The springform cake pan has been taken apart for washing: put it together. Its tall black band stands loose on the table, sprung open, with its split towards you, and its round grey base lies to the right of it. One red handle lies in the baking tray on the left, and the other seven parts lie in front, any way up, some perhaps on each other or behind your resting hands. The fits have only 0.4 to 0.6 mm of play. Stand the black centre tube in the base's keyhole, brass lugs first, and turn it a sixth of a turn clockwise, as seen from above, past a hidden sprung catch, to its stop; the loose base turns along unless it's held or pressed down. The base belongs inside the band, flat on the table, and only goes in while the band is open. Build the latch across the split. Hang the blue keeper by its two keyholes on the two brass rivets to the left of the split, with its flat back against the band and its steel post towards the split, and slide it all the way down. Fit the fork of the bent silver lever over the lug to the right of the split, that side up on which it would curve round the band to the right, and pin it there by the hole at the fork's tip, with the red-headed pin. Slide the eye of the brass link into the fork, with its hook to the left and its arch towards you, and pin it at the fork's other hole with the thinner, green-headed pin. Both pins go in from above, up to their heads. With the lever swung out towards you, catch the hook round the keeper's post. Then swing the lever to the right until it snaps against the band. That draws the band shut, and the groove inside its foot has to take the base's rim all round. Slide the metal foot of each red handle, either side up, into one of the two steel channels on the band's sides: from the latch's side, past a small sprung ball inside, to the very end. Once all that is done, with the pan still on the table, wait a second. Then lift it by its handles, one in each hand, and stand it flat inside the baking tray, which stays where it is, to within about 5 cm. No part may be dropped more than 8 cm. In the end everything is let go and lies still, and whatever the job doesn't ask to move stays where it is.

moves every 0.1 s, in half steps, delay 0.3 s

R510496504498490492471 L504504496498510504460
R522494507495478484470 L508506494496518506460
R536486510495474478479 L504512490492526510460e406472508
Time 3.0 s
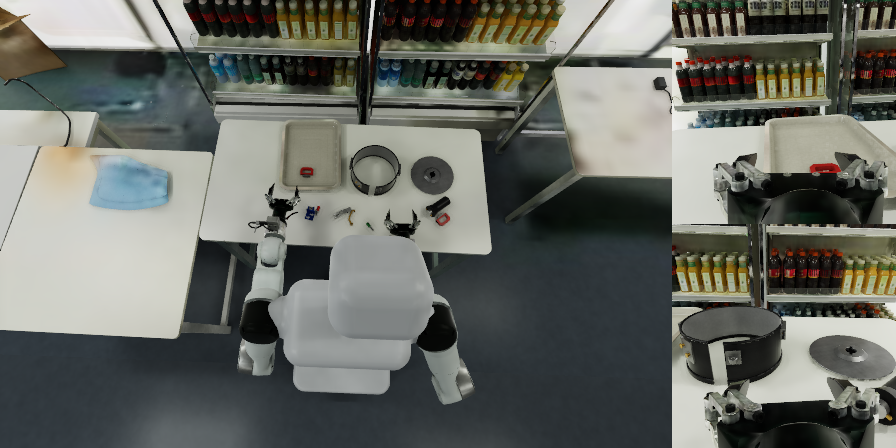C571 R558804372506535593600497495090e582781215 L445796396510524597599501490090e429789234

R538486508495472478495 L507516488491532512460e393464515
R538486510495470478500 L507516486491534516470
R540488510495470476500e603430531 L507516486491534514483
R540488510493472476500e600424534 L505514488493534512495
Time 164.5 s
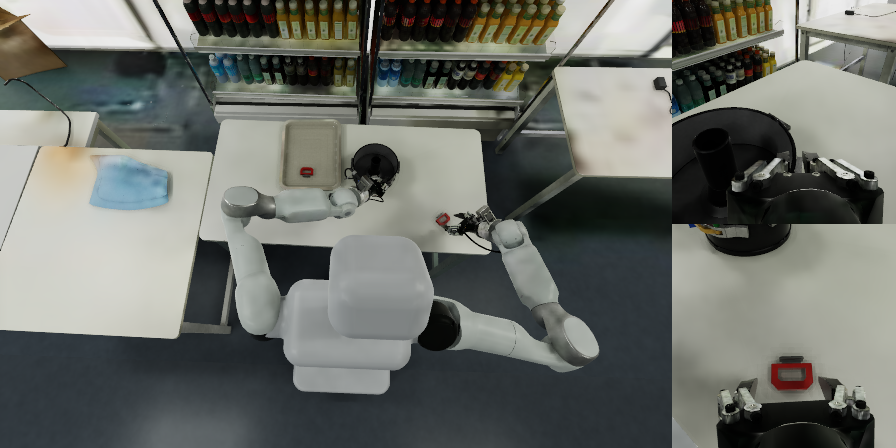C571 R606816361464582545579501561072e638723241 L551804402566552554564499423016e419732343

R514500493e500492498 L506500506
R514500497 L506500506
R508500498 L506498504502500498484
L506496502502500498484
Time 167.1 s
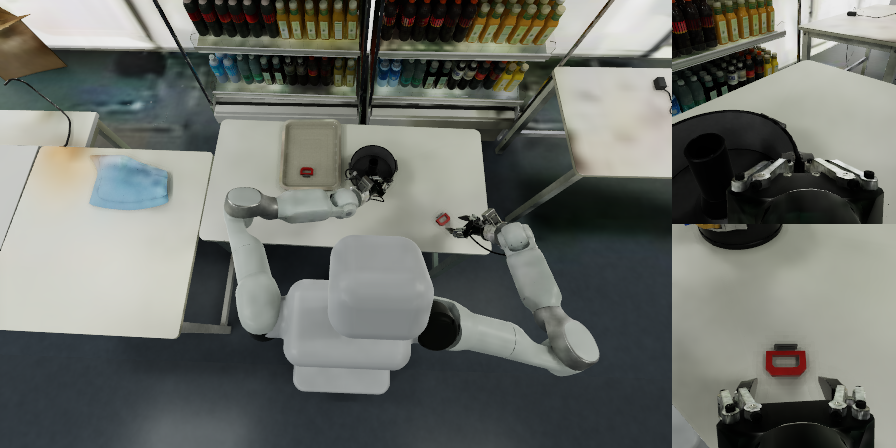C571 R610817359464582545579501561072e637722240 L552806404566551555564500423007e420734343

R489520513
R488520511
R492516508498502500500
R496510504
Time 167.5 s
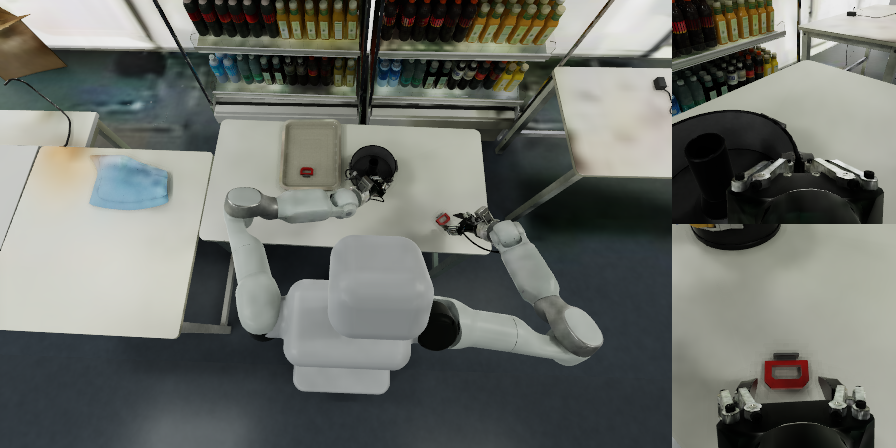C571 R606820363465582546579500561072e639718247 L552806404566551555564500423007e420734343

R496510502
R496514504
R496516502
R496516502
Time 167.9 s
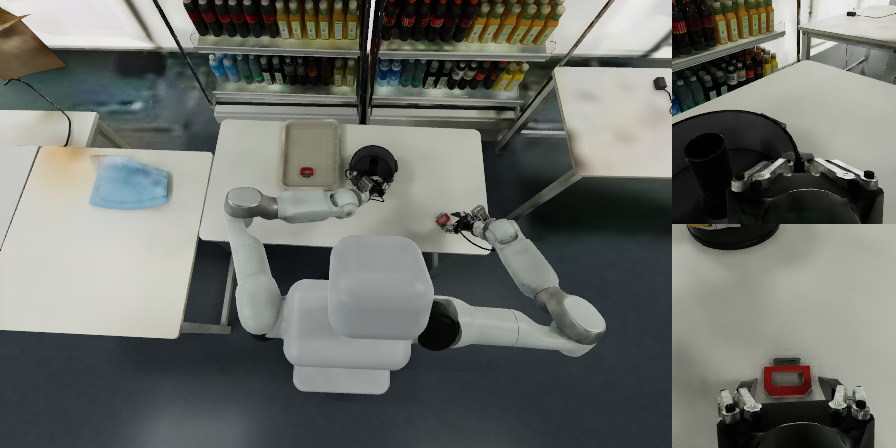C571 R605823365465582546580501560072e640714253 L552806404566551555564500423007e420734343

R498512500
R500508498500500498460
R500504498500500500460
R498502498498500500460
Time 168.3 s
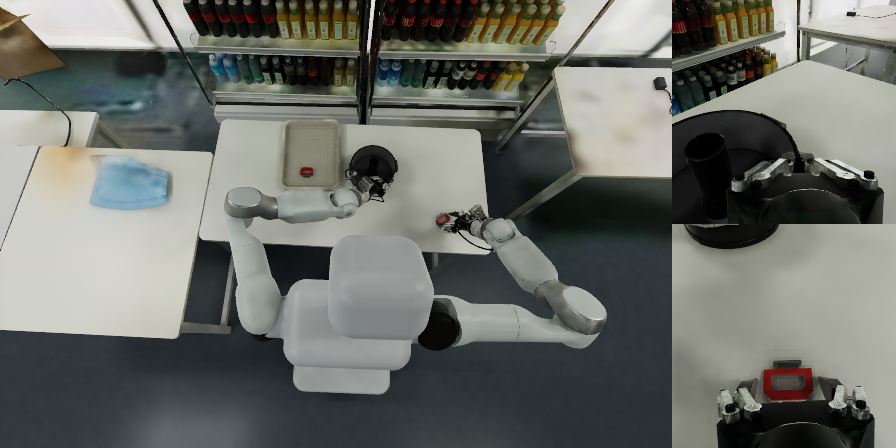C571 R604825366465582546580501560072e640711257 L552806404566551555564500423007e420734343

R500504498498500500460
R500504498498500500460
R502504496500500500460
R502504496
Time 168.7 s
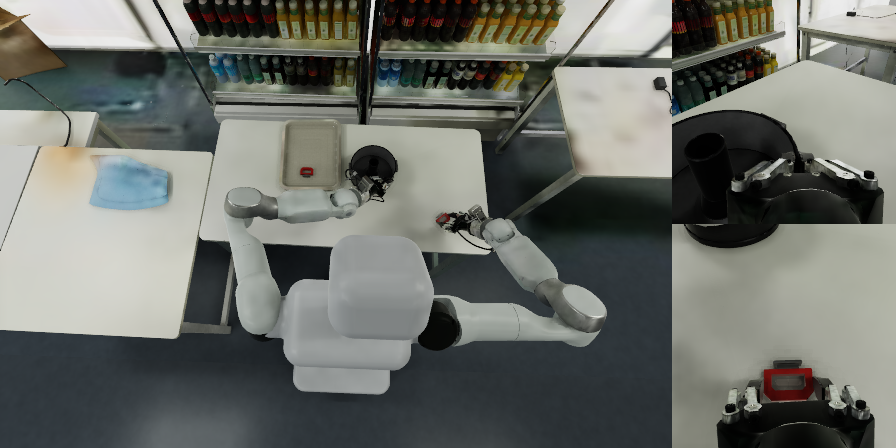C571 R604825366465582546580500560056e640710258 L552806404566551555564500423007e420734343

R500504496
R500504496
R500504496
R500504496
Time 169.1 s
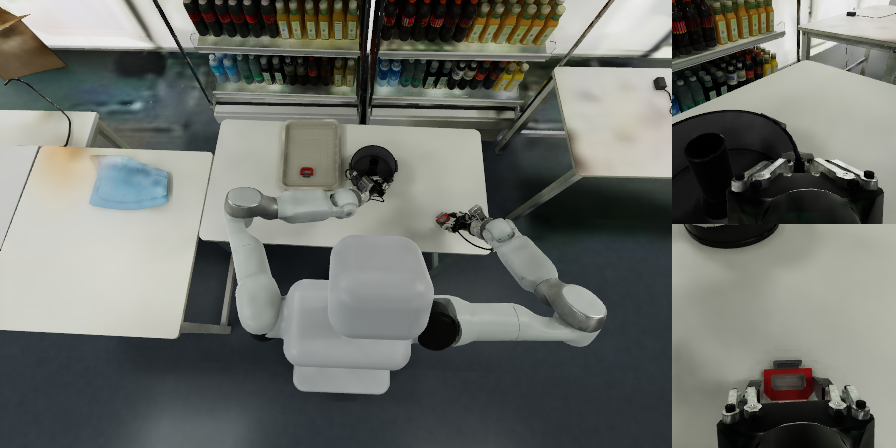C571 R604825366465581546580500560056e640710257 L552806404566551555564500423007e420734343

R500504496
R500504496
R500504496
R500480498
R500458498
R479440525502492500490
R460434548502480500490
R448454556502472498490
R453478558502472498490
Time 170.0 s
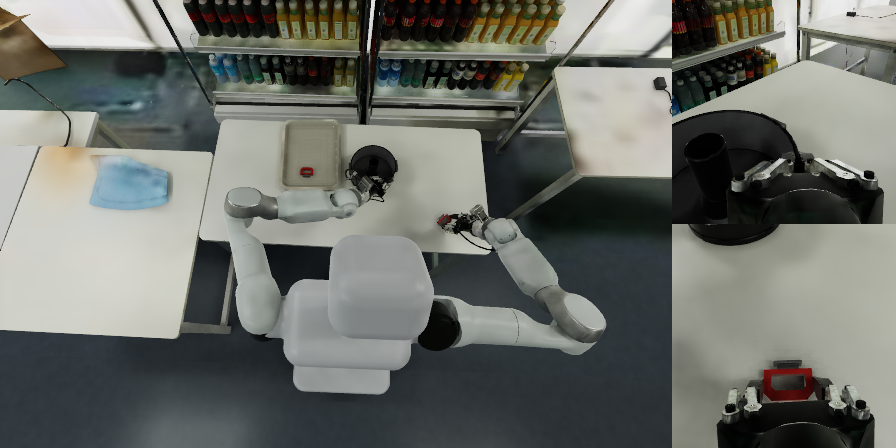C571 R604822365465583544579501561056e640712255 L552806404566550555564500423007e420734343

R464496540498478496490
R464498538498478496490
R454492548498474498490
R460490546500478498490
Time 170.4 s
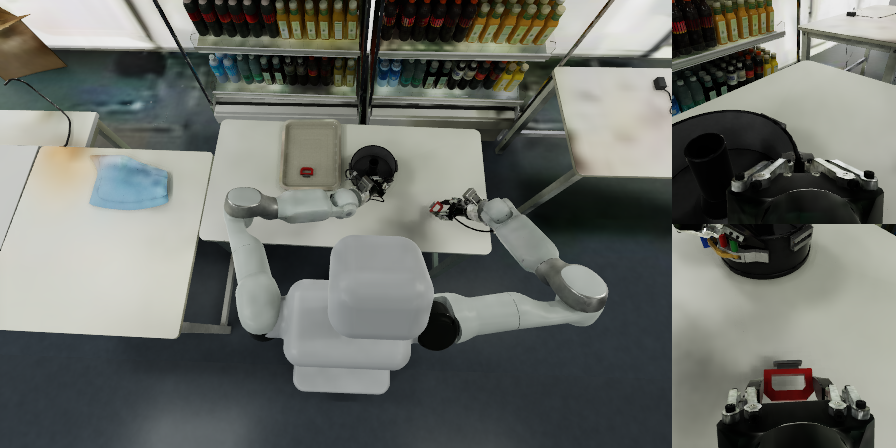C571 R594814375458583537567500575056e638701272 L552806404566550555564500423007e420734343

R462490548500478498490
R454492548498474498490
R458488548500478498490
R460490548500478500490
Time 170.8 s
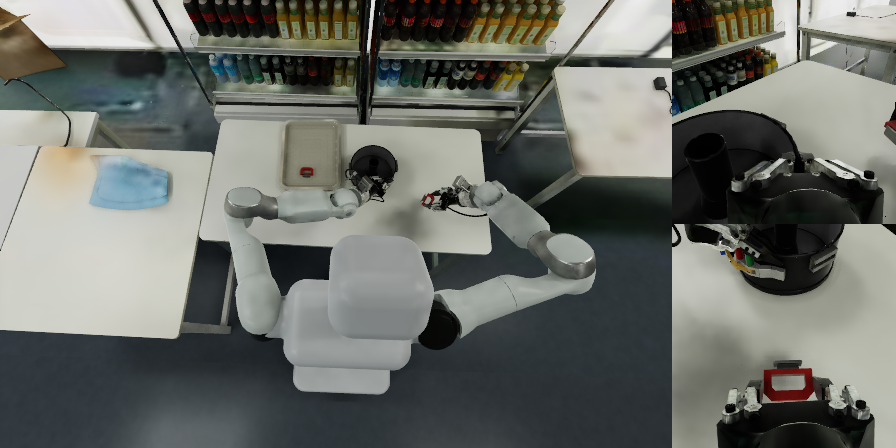C571 R586814382454584529553500585056e633695289 L552806404566550555564500423007e420734343

R454492550500474500490
R456488550502478498490
R462490544500480498490
R466492540500480500490
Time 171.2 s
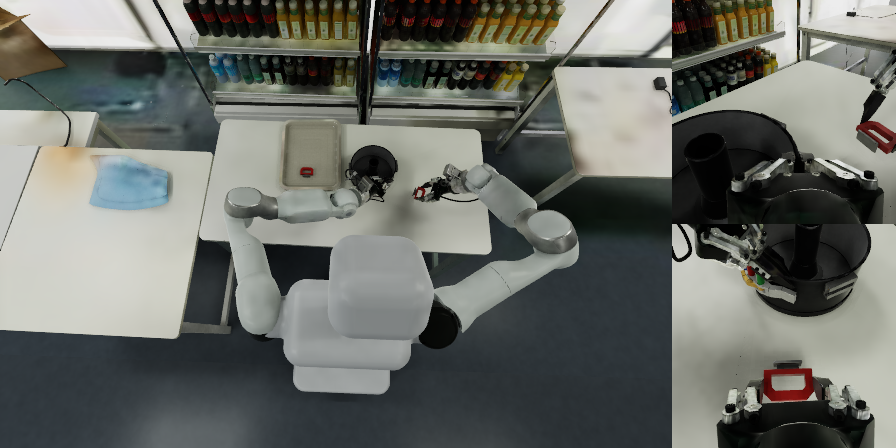C571 R577812390451585519537501593056e625693304 L552806404566550555564500423007e420734343

R466490540500484500490
R475492531500488500490
R481492523502492500490
R485494519502494500490
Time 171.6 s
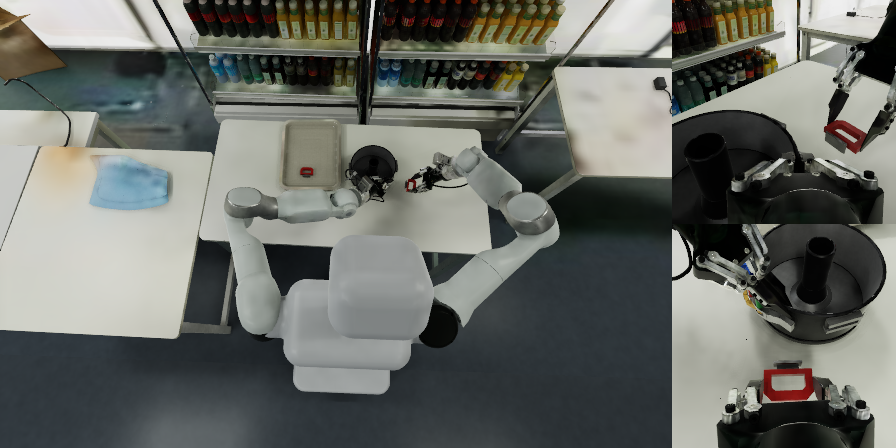C571 R569811398450586511522501597056e617694315 L552806404566550555564500423007e420734343

R483494517500492500490
R483494517500492500490
R485492517502494500490
R487494515500494502490
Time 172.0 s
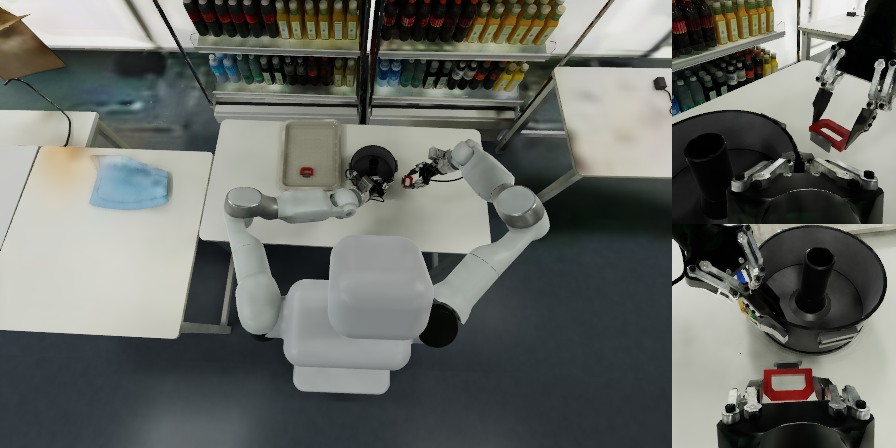C571 R566811401450586507516501599056e613695320 L552806404566550555564500423007e420734343

R485494515500494502490
R487494515502496500490
R488494509
R492494506
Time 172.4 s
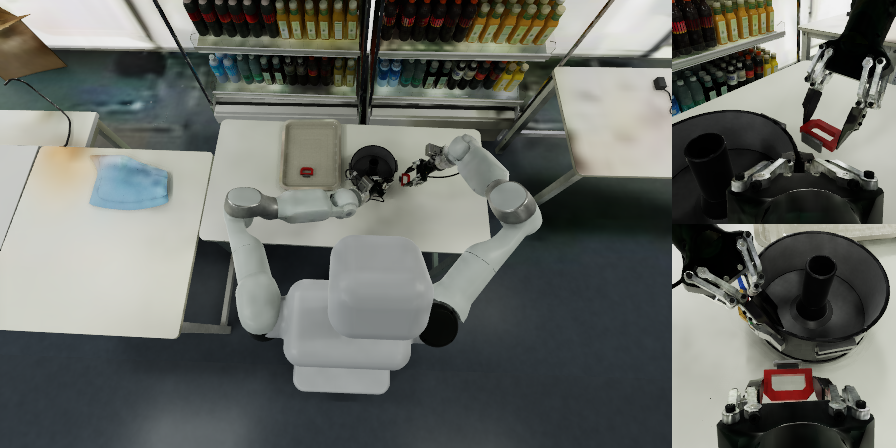C571 R564811404450586504511502599056e610696323 L552806404566550555564500423007e420734343

R494494504
R494494504
R494494502
R494494504
